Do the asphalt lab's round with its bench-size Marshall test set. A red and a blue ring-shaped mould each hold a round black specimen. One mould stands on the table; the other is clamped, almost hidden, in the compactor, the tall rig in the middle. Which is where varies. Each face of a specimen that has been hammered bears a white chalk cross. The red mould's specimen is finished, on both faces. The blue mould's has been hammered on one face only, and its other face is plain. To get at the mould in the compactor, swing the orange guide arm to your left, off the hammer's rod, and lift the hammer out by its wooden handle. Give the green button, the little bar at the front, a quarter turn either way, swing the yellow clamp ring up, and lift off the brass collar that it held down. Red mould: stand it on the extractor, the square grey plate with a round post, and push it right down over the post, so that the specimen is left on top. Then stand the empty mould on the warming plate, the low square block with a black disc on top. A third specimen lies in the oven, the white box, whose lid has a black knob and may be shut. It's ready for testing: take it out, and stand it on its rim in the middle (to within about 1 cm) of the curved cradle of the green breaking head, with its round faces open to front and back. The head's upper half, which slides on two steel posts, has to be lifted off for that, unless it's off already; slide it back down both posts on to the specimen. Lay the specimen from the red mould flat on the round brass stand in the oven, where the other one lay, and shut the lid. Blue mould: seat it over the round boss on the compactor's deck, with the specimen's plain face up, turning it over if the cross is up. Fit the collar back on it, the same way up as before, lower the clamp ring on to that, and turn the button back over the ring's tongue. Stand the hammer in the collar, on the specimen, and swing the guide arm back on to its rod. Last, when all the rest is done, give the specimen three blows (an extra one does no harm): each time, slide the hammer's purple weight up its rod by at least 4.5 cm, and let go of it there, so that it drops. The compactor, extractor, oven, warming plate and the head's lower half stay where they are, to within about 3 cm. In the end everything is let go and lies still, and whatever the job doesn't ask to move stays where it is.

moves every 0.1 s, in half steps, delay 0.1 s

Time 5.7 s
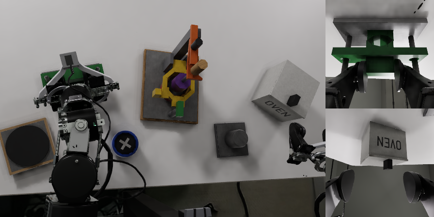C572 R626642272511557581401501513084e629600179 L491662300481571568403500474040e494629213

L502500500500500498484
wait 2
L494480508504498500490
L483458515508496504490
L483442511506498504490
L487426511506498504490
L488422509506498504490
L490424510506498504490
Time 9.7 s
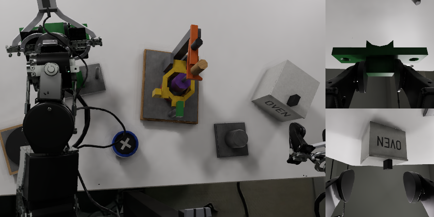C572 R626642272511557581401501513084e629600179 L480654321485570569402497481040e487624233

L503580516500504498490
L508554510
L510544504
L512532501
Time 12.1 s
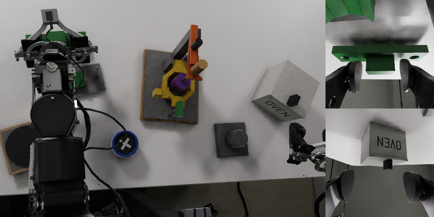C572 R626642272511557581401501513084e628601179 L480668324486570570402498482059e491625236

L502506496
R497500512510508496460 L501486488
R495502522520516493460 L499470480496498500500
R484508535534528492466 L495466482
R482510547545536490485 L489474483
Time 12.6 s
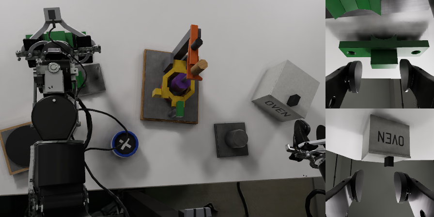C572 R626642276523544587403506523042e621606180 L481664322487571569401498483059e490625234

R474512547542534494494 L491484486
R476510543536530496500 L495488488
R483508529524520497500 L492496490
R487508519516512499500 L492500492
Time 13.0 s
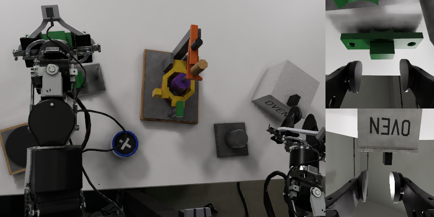C572 R623644284542520588410502543037e606617183 L481660321487571569402498483059e489625233

R495504512510510498500 L492504492
R496504510508508498500e491510516 L492504492
R496502508506504498500e502506510 L492504492
R498502504 L492504492
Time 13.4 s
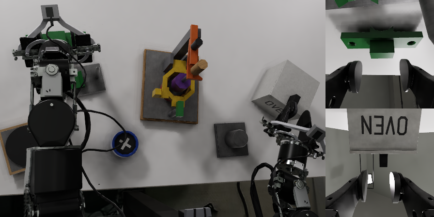C572 R622644286547513587412501547037e602620186 L481660321487571569402498483059e489625233

L492504494
L492504494
L494504494
L494504494
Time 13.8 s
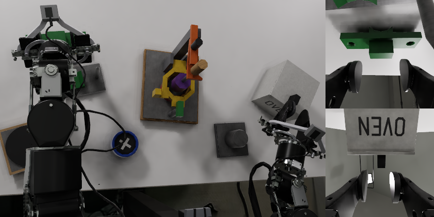C572 R622644286547513587412501548037e602620186 L481661321486571569402498482059e489625233

L496504496
L496502496
L496502496
L496502496
L496502496
L496502496
L496502498
L498502498
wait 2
R507506514
R517512529498500502500
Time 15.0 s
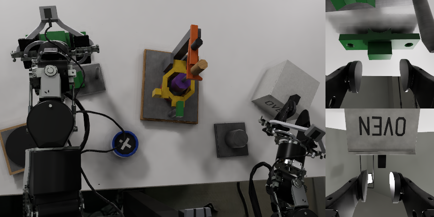C572 R622645286547514587412501548037e602620188 L481661320486572568402498482059e489625232

R516508533
R513504531
R511504523
R509504518
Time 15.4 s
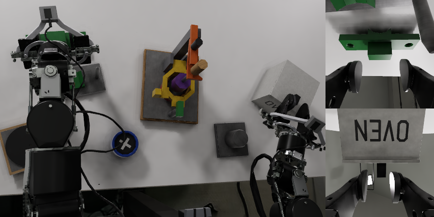C572 R624647291547515587412501548037e604622191 L481661320486572568402498482059e489625232

R507502512500500500495
R504500506500500500495
R504498502500500500493
R504500500500500500493
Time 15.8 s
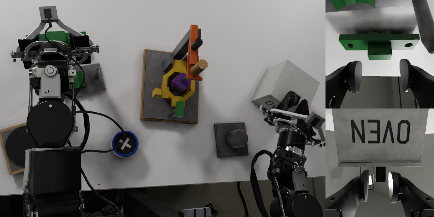C572 R625647292547514587412501547031e604622193 L481661320486572568402498482059e489625232

R502500500500500500493
R502500500500500500493
R502498500500500500493
R502498500500500500493
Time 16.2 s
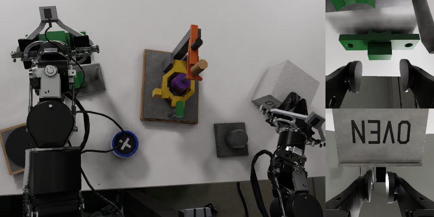C572 R625647292547514587412501547021e604622193 L481661320486572568402498482059e489625232

R502500500500500500493
R502500502500500500493
R504498500500502500493
R504500500500502500494
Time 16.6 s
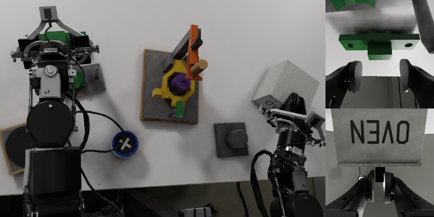C572 R625647292546514587412501547015e604622193 L481661320486572568402498482059e489625232

R502498500500500500495
R502498500500500500495
R502498500500502500506
hold
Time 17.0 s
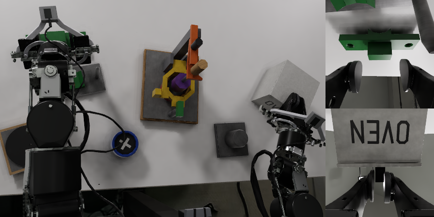C572 R625647292546514587412501547015e604622193 L481661320486572568402498482059e489625232

hold
hold
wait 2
R504500500
R504500500
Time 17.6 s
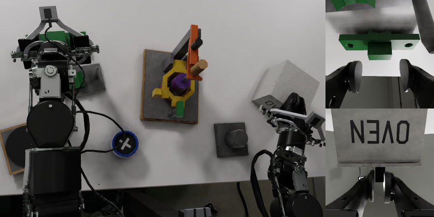C572 R625647293547515587412500547015e604623193 L481661320486572568402498482059e489625232

R504498502
R504498502
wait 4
R504478506488500505500
R507456512473500513500
R509444518469498517500
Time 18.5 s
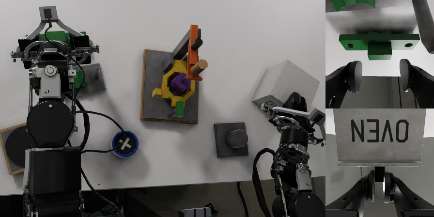C572 R625645293547528584413500549014e607623196 L481661320486572568402498482059e489625232

R513440525471498515500
R514442533471496515500e540506574
R516440541471496515500e539504594
R524442549471498515500
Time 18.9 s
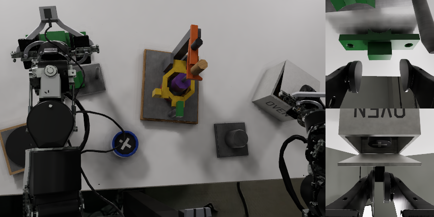C572 R627639296540556572412500548014e616622208 L481661320486572568402498482059e489625232

R531444556469498515500
R535448564469496515500
R535456566467496514500
R537466566467500514500
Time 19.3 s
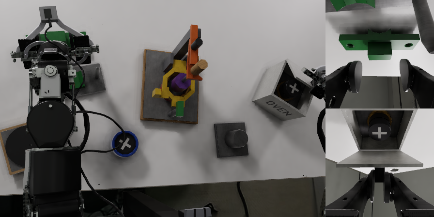C572 R632633305529578555412500547014e627615230 L481661320486572568402498482059e489625232

R537474564465502514500e585390596
R537484554465500512500
R542488550469498511500
R532494548474498509500
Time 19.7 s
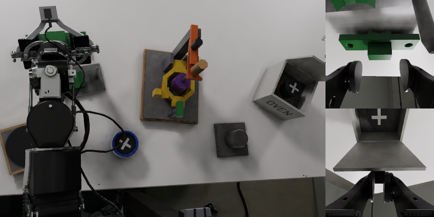C572 R637631315518592534411500546014e636600248 L481661320486572568402498482059e489625232

R522500547477500511500e490440574
R520502539480500507500
R520504535482500507500
R515502527486500505500
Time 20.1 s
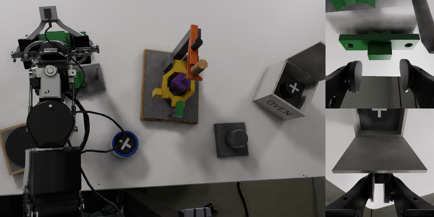C572 R640633321509598518411500546014e633590260 L481661320486572568402498482059e489625232

R513500521490500502500
R507498514e493472522
R506496510e502482508
R508496506
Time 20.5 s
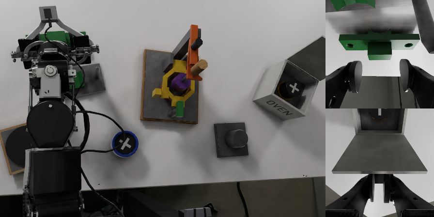C572 R641634323508599512411501546014e630585266 L481661320486572568402498482059e489625232

R508496506
R506496506
R504496506
R504496506
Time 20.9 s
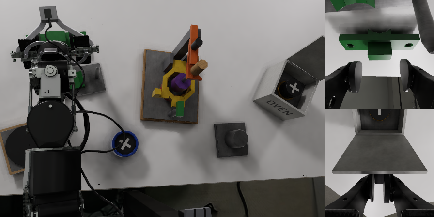C572 R641634323508599512411501546014e630585266 L481661320486572568402498482059e489625232

R504496506
R504496506
R504496506
R504496506
R504496506
R504496504
R504496504
R504496504
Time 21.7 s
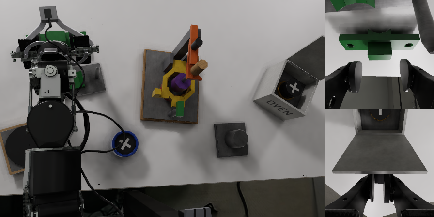C572 R641634323508599512411502546014e630585266 L481661320486572568402498482059e489625232

R504496502
R504496504
R504498502502500500522
R506498502502500500522
R502502494498500500514
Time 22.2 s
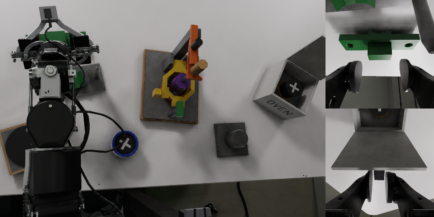C572 R642633325509598515411501546034e630584266 L480661320486572568402498482059e489625232

R500506492
R500508490
R500508490
R500508490
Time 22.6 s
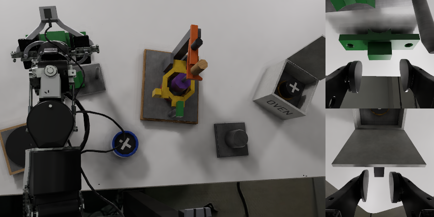C572 R642632325509598515411501546035e632583266 L480661320486572568402498482059e489625232

R497484484494502502500
R493460480492502502500
R497436476502488500500
R508422468510474494500
R497448448510478492522
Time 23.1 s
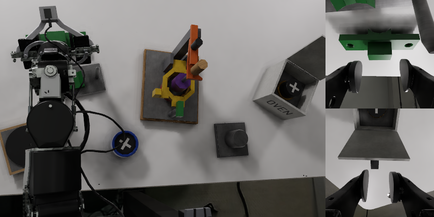C572 R639620323507598520407499537035e638579261 L481661320486572568402498482059e489625232

R477480433504486494522
R456544418500478498513
R448590411500472500500e540524420
R464622418502448498500e532528417
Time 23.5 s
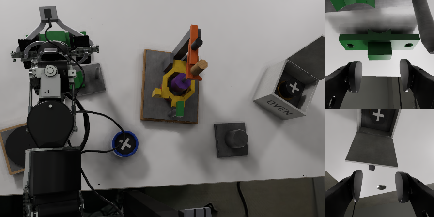C572 R631621313504595532403497523056e647578249 L480661320486572568402498482059e489625232

R488632425506424494500
R505628434506430496500
R515622437502444494500
R512598453496468496500
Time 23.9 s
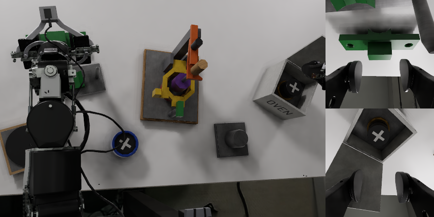C572 R628641305489590542404501473056e651582238 L480661320486572568402498482059e489625232

R504576464492486498500
R499546482494496500500
R495530488e492524496
R499520488e494518496
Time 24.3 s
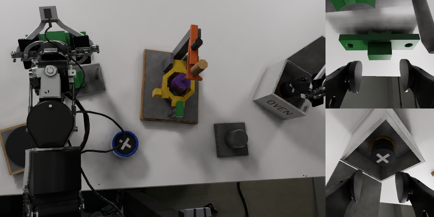C572 R630649303488591540405502468056e651584236 L480661320486572568402498482059e489625232

R499516488
R501514486
R501512488
R501512488
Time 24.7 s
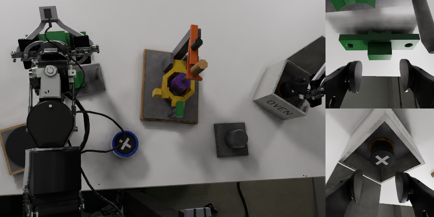C572 R629650302488591540405502468056e650586236 L480661320486572568402498482059e489625232

R501512488
R501512488
R501512488
R500510492
R502504496
hold
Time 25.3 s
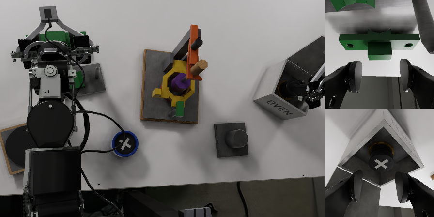C572 R629651301488591539405501468056e650586235 L480661320486572568402498482059e489625232

hold
hold
R498522494500502500500
R495540488
R493542488
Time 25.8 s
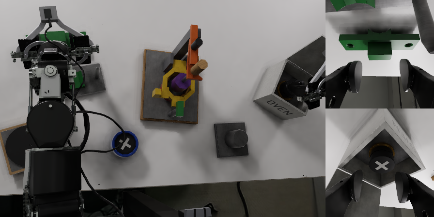C572 R629654301488591540405502468056e649587235 L480661320486572568402498482059e489625232

R492534490
R496526496
R496522496
R498514498500498500474
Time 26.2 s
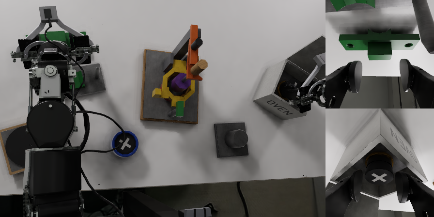C572 R629659300489591539405502469056e648589235 L480661320486572568402498482059e489625232

R498508498500498500474
R498504498500500500484
R498504498500500500484
R498504498500498500484
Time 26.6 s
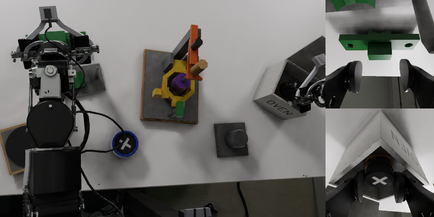C572 R629659300488591539405502468047e648590235 L480661320486572568402498482059e489625232

R498504498
R498504498
R500484506504502500490
R501466514506504500490
R502450510
R508438506
R508444506
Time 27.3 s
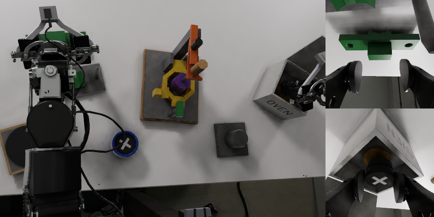C572 R628653300488591540405501469047e649588235 L480661320486572568402498482059e489625232

R506456504
R504470504
R504476502500500500490
R504484502
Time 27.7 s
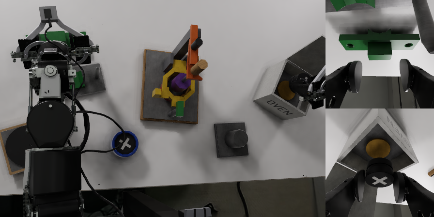C572 R628648301488591540405501469047e651585234 L480661320486572568402498482059e489625232

R504488504
R502492504
R502494502
R502494502
R502494502
R502494502
R502494502
R502494502
R502496502
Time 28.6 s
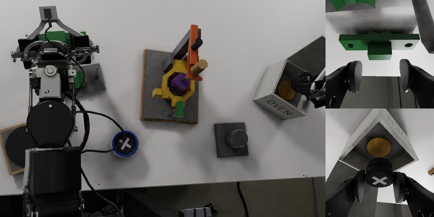C572 R628646301488591540405501469047e651584234 L480661320486572568402498482059e489625232

hold
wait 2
L515478489516512499506
L531456479532524498506
R481482485502494510490 L548438452546536498500
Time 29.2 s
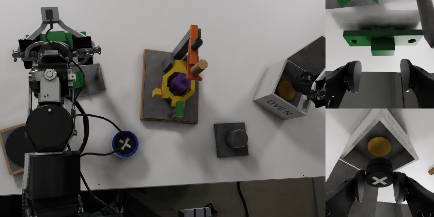C572 R628646301488591540405502469047e652583233 L484656320493563577401501490065e488625226

R462464468501486522490 L561430433552542497500
R424458460498482532490 L574438414556546497500
R396466457496480536490 L579450406556548499500
R364476463498480538490 L585478400548546496500
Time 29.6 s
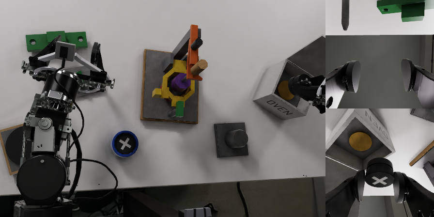C572 R615638295466586538410483459047e652582231 L499640307522525594403500523065e485624208

R351486467498480536490e478558507 L587494402542544494500
R341490466496480536490e467576512 L593504402540542494500
R338492460496482536490 L591508404538540496500
R344492452496482532490 L593504408544544496500
